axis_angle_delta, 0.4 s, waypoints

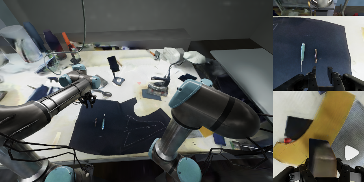R 435 -521 60, 0 0 -100, -68 73 0, 66. L 462 287 144, -38 0 -93, 0 100 0, 32. Camera -51 -59 907, 65 -3 -76, -6 -100 -1

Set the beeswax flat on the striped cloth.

right position: -12.2 3.4 -0.7; rotation: 0.00 -0.01 -1.00 40.1; gripper: 2.6
left position: 0.0 0.0 0.0; rotation: 0.85 0.09 -0.52 0.2; gripper: 3.2
